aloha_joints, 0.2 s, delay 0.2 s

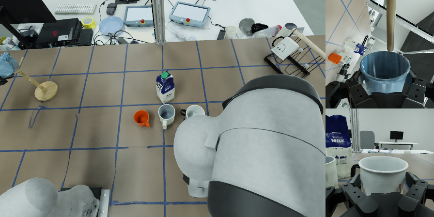R joints 59 37 6 -153 -112 87 139, 354 -157 75, 99 -7 -7, -7 -100 7, 82. L joints 38 40 17 -88 -71 58 -27, 514 623 324, 25 -97 -5, 48 8 87, 70. Camera 98 -24 780, 41 3 -91, -2 -100 -4
[0.664, 0.699, 0.300, -1.540, -1.238, 1.004, -0.472, 0.83, 1.029, 0.647, 0.100, -2.678, -1.957, 1.518, 2.427, 0.96]

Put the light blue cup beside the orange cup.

[0.637, 0.617, 0.289, -1.709, -1.230, 1.061, -0.237, 0.53, 1.030, 0.703, 0.098, -2.644, -1.957, 1.512, 2.444, 0.65]
